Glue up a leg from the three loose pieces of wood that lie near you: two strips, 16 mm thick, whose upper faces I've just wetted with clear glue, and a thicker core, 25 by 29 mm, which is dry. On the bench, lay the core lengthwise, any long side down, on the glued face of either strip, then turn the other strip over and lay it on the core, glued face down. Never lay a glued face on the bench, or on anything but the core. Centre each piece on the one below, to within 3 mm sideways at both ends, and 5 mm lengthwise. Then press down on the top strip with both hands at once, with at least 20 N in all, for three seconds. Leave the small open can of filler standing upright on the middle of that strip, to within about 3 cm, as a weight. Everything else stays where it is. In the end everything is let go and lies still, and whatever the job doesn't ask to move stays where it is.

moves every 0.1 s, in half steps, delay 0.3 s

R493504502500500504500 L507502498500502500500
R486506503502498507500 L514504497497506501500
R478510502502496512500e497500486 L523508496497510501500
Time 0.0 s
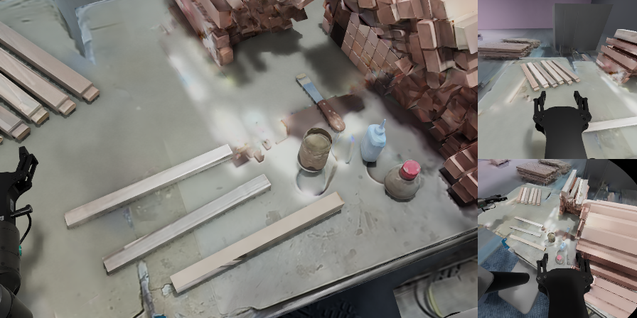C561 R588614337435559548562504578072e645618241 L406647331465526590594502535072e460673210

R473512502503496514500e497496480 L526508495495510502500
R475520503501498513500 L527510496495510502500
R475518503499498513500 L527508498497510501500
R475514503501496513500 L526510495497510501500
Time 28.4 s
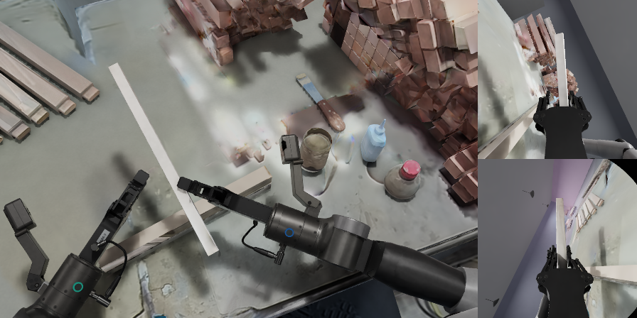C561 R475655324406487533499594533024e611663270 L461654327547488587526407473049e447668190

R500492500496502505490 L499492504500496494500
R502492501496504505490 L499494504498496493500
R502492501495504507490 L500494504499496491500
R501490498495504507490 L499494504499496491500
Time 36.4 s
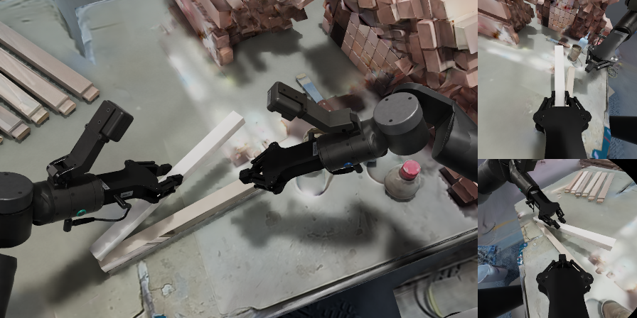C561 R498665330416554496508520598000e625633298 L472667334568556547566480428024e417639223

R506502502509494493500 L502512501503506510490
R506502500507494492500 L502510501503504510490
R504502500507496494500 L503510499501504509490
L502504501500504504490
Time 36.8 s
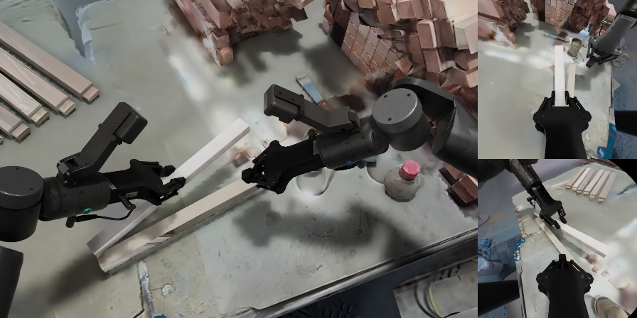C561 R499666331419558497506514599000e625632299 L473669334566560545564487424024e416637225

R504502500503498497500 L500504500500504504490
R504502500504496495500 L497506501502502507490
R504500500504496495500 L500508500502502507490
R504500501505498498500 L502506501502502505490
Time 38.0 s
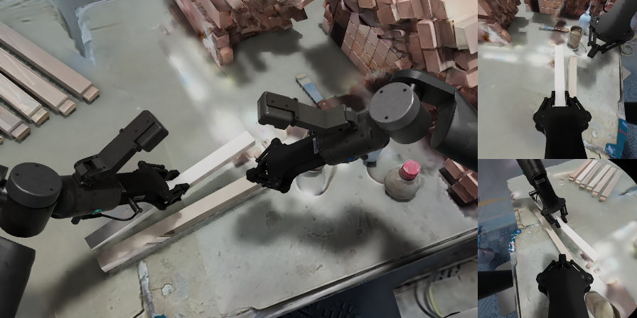C561 R501667331424565498500503600000e624629302 L474673333561567542559497420024e416635227

R502500501
hold
hold
hold
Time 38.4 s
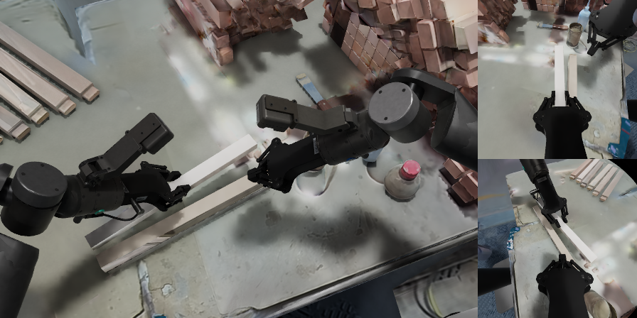C561 R502667332426567498498501600000e624629302 L474675333560568542558500418024e416635227

hold
L509504482500510500490
L517506468500518500490
L514506469500514500490
L509508478500506500490
L508512480
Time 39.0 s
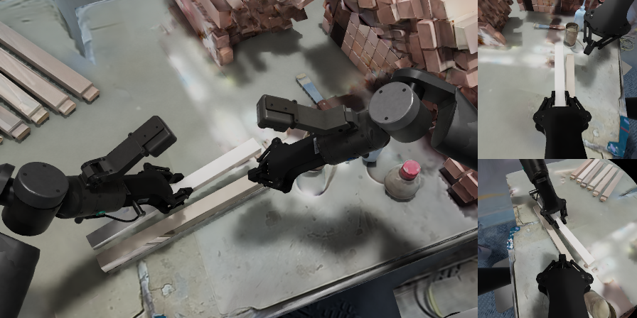C561 R502667332426567498498500600000e624629302 L476675331562568539553500415024e416635227

L507514481
L507510483
L506510485
L503506493
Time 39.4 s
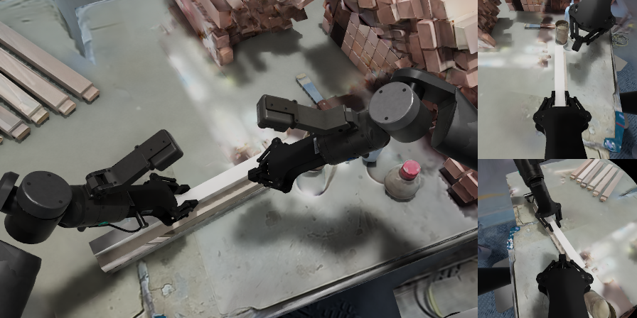C561 R502667332426567498498500600000e624629302 L478676327564568536549500413024e415635225

L501508496
L499512497
L500514496
L499510497
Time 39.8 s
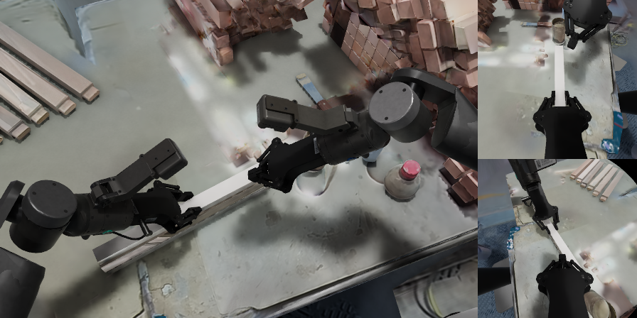C561 R502667332426567498498500600000e624629302 L480678325564568536549500413024e415636223

L498506499
L498504499
L498504499
L498504499
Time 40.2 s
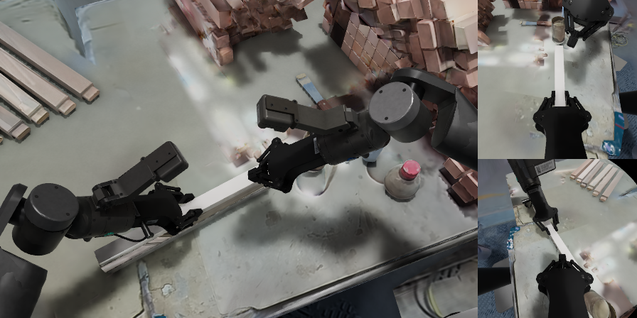C561 R502667332426567498498500600000e624629302 L480679324564568536549500413024e415636223

L498504499
hold
hold
hold
hold
L498502499500500500514
L498502499500500500514
L498500499500500500512
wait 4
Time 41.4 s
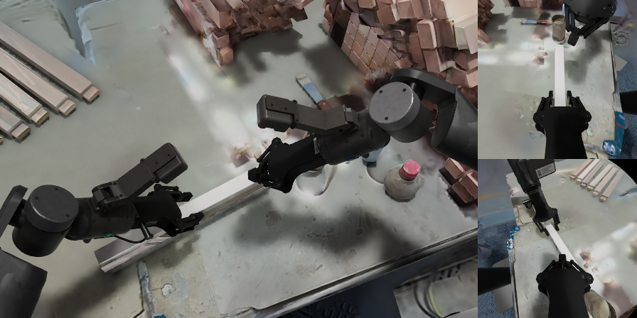C561 R502667332426567498498500600000e624629302 L480680324564568536549500413036e415636223

R494504500 L498486499
R487508499 L496474499499500502500
R483510500 L494468500
R488508502 L497474501
R490508503 L488488493
R488508504 L479496487
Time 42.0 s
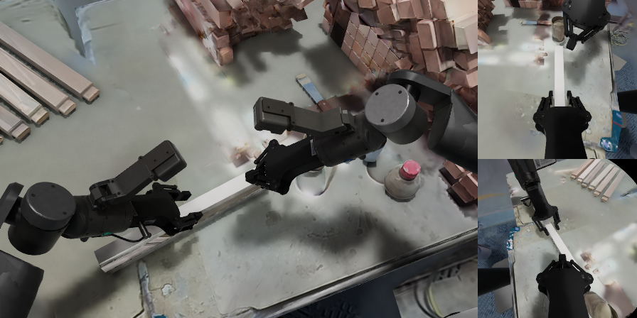C561 R500668331426567498498500600000e623630302 L479677324563569536549500413037e415635222

R487510501 L474500485
R487508501 L474500485
R487510501 L474500483
R488508502 L479500487
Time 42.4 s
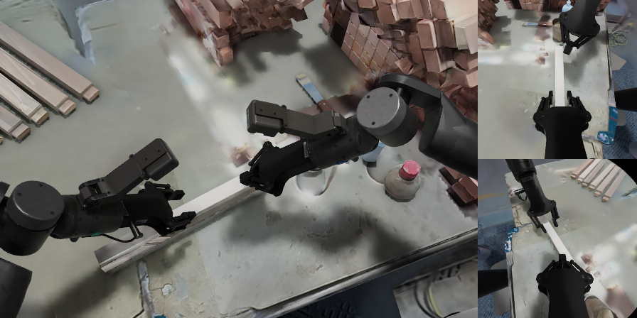C561 R498670331426567498498500600000e621632303 L476675322563569536549500413037e413634221

R490508503 L481500488500500500463
R488508504 L477500487500500500463
R488508504 L475500486500500500475
R488508502 L477500487500500500494
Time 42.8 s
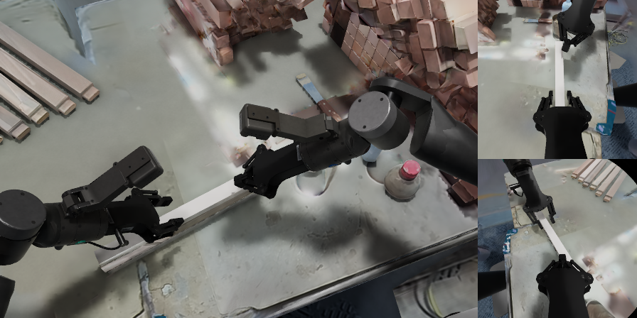C561 R496672331426567498498500600000e619634304 L471675319563569536549500413031e412633217

R490508503 L479498487
R488506502 L481500488
R492504503 L487500490
R490506503 L488502491
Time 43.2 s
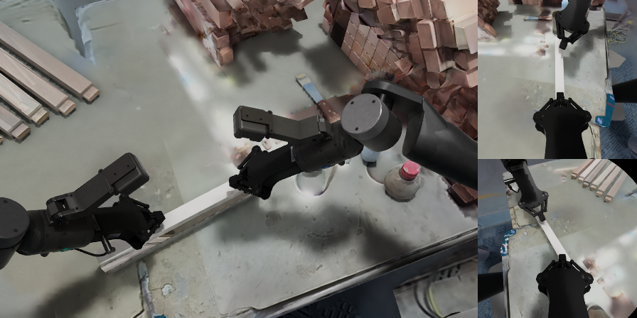C561 R494673331426567498498500600000e617635305 L467675317563569536549500413000e410631214

R488508502 L488504493
R487508501 L488506493
R488508502 L488506493
R490506503 L491504494e493488495
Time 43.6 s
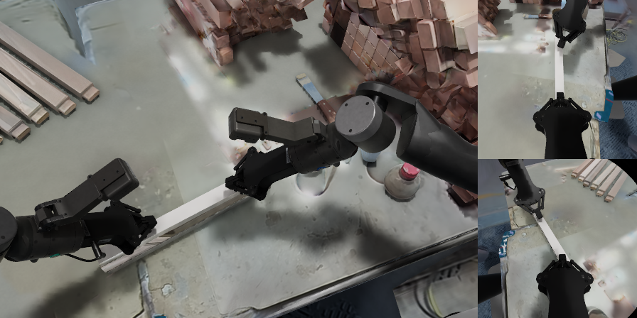C561 R492675331426567498498500600000e616636305 L464675315563569536549501413000e410630211

R495508502 L494508498e494488498
R499510504 L496512500
R499510502 L498512499
R500510500 L500510500
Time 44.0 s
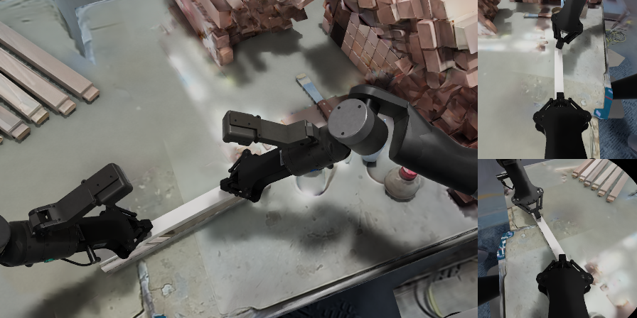C561 R490676331426567498498500600000e614638305 L462676314563569536549500413000e409629210

R500508500 L500510500
R499508502 L500510500
R500508500499502497500 L501510498
R503508499 L501510498
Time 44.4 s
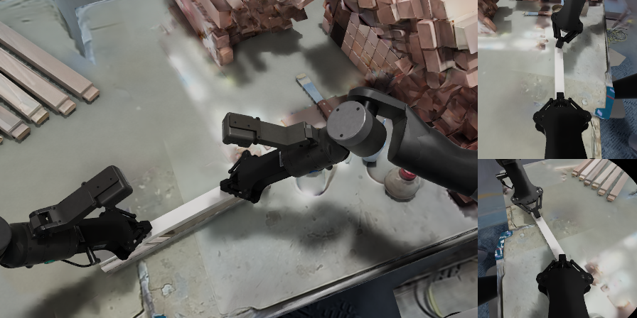C561 R490677332426567498498500600000e614638305 L462677314563569536549501413000e409629210

R503506499 L499510497497500501500
R503506499 L499508497
R503508499 L499510497
R503508499499500497500 L500510496
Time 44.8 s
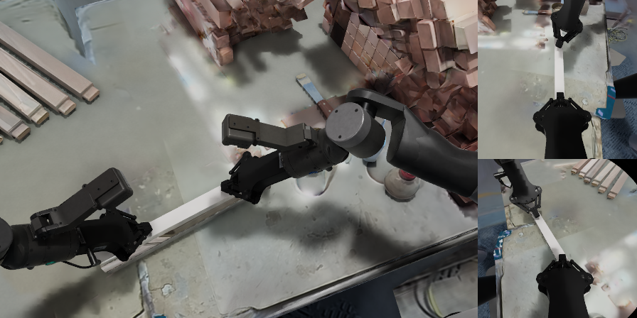C561 R490679332426568498498501600000e614638305 L462678314563569536549501413000e409629210

R504510500 L500512496496498500500
R505512498 L498514495
R505514498498502495500 L498516495
R507514498 L498516495
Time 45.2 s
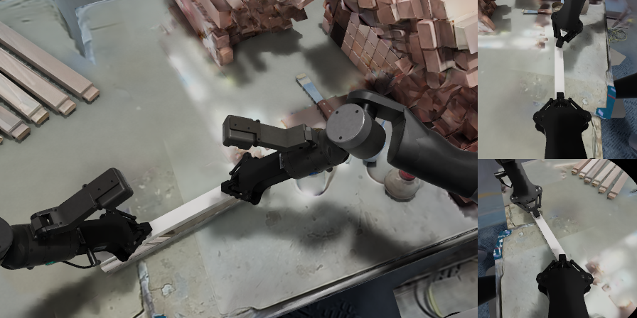C561 R490679332426567498498500600000e614638305 L462679314563569536549500413000e409629210

R507512498 L498516495e497492501
R505512498 L498514493e497492501
R505512498 L498516493
R507512498 L498516495
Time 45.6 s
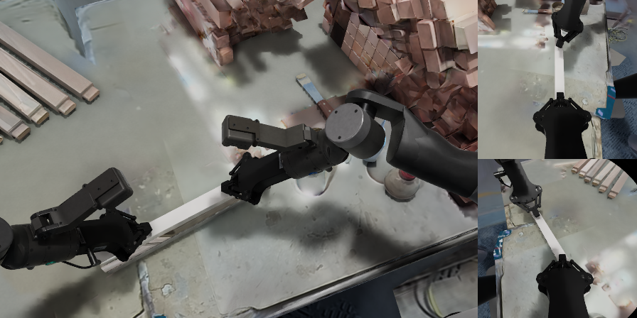C561 R490679332427568498498501600000e614638305 L462679314563569536549500413000e409629210

R507512498 L498514495
R505512498 L498514493
R505512498 L498516495
R507512498 L498516495
R507512498 L498514493
R505512498 L498514493
R505512498 L498516495
R507512498 L498516495
R507512498 L498514493
R505512498 L498514493
R505512498 L498516495
R507512498 L498516495
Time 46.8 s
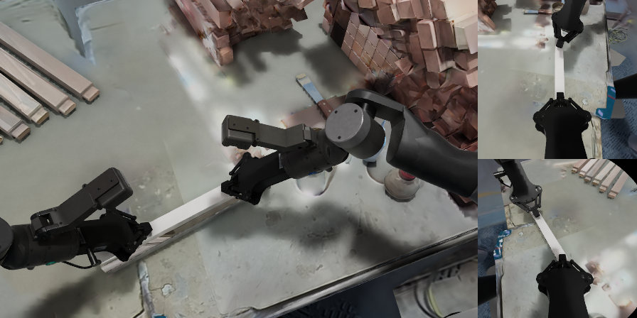C561 R490679332427568498498501600000e614638305 L462679314563569536549500413000e409628210

R507512498 L498514493
R505512498 L498514493
R505512498 L498516495
R507512498 L498516495
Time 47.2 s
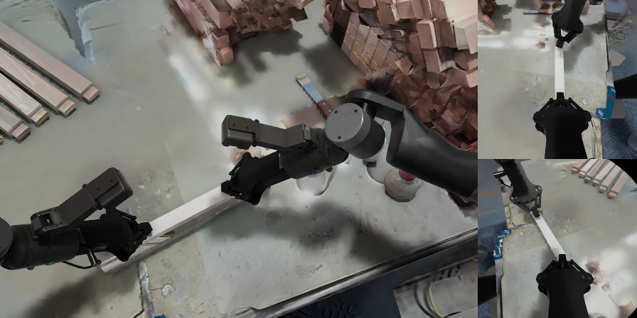C561 R490679332427568498498501600000e614638305 L462679314563569536549500413000e409628210

R507512498 L498514493
R505512498 L498514493
R505512498 L498516495
R507512498 L498516495
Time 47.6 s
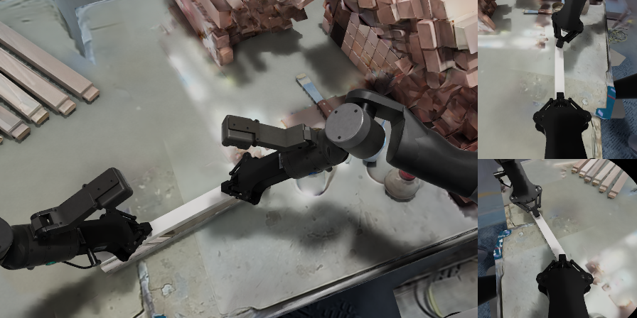C561 R490679332427568498498501600000e614638305 L462679314563569536549500413000e409628210

R505512498 L498514493
R505512498 L498514493
R505512498 L498516495
R505512498 L498516495
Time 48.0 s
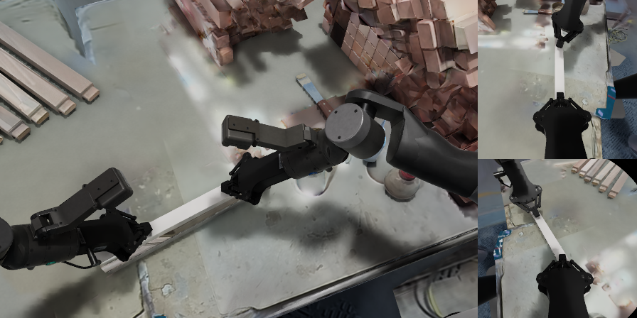C561 R490679332427568498498501600000e614638305 L462679314563569536549500413000e409628210

R505512498 L498514493
R505512498 L498514493
R505512498 L498516495
R505512498 L498516495
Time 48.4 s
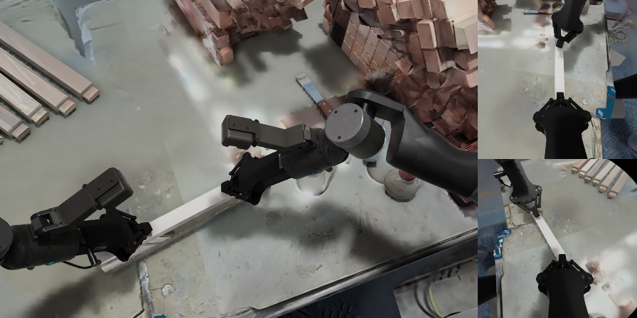C561 R490679332427568498498501600000e614638305 L462679314563569536549500413000e409628210

R505512498 L498514495
R505512498 L498514495
R505512498 L498516495
R505512498 L498516495
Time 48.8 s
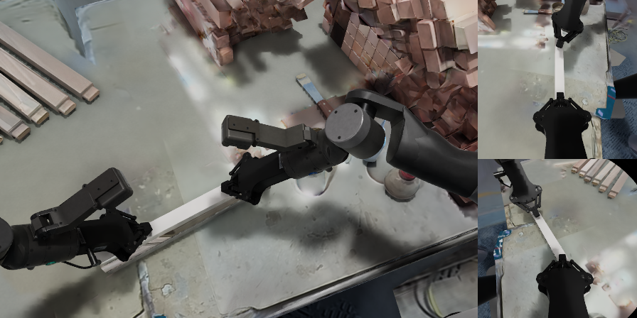C561 R490679332427568498498501600000e614638305 L462679314563569536549500413000e409628210

R505512498 L498514495
R505512498 L498514493
R505512498 L498516495
R505512498 L498516495
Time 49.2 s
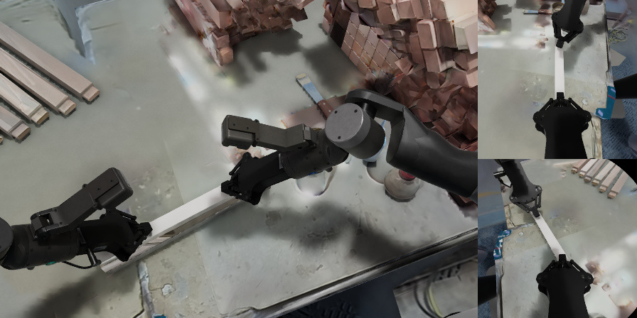C561 R490679332427568498499501600000e614638305 L462679314563569536549500413000e409628210

R505512498 L498514493
R505512498 L498514493
R505512498 L498516495
R505512498 L498516495
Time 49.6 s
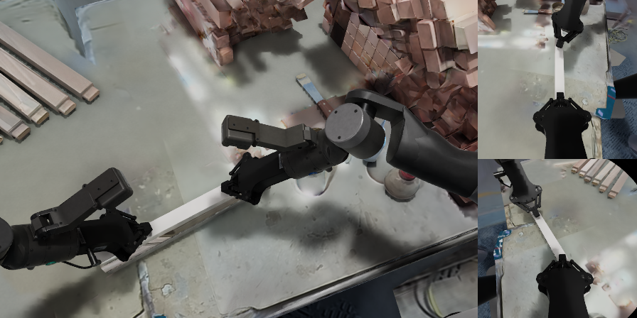C561 R490679332427568498499501600000e614638305 L462679314563569536549500413000e409628210

R505512498 L498514493
R505512498 L498514493
R505512498 L498516495
R505512498 L500504500497500501500
R505512498 L503492503500502500500
R505512498 L496478499
R505512498 L491468496
R505512498 L473456487502498501540
R505512498 L461448480502498501540
R505512498 L446438472500498500540
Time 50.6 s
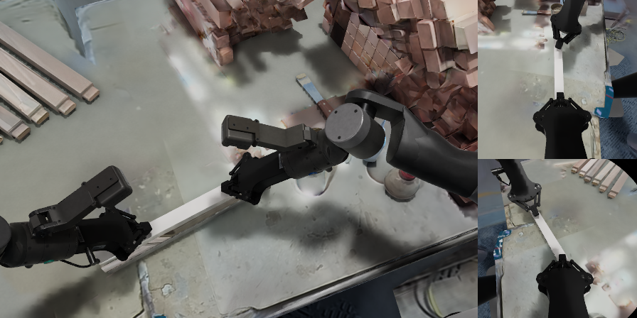C561 R490679332427568498499501600000e614638305 L461676313563569535548500413000e408627210

R505512498 L441430470500500500540
R505512498 L442434473502500501532
R505512498 L447440477502498501519
R505512498 L468466488502498501506
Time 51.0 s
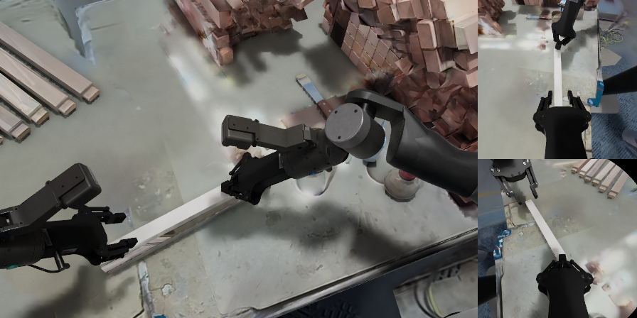C561 R490679332427568498499501600000e614638305 L454666308563569535549499413046e406622205

R505512498 L487488499e496484494
R505512498 Le497490501
R505512498
R505512498
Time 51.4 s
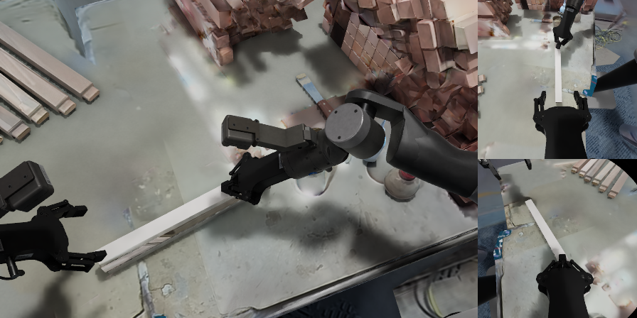C561 R490679332427568498499501600000e614638305 L446657304563569536549500413071e405617200

R505512498
R505512498
R505512498
R505512498
R505512498
R505512498
R505512498
R505512498
R500502500500500500500
R495490502501500503500
R493488502
R499478504
R504470506
R509464510
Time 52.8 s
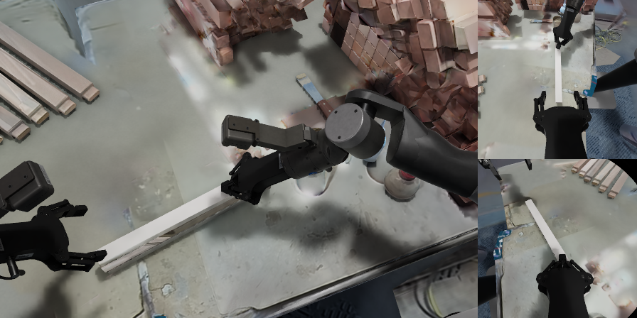C561 R490679332427568498499501600000e614638305 L445657304563569536549500413071e405616200

R515474512501504503540
R519482516502508501540
R524490516500510500540
R525488514500510500540
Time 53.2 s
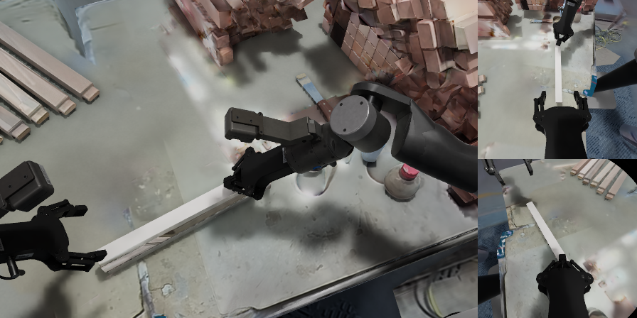C561 R492675333427568499499501600004e615637305 L445657304563569536549500413071e405616200

R525490514502510501533
R525488514502510501520
R521490513500508500507
R520490514500508500500
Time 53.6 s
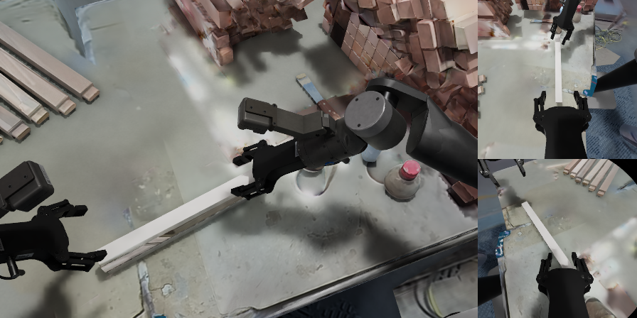C561 R497673336427568504506501600058e619635304 L445657304563569536549500413071e405616200

R522492515502510501500
R524492516502510501500
R525492514500510500500
R524490516502510501500
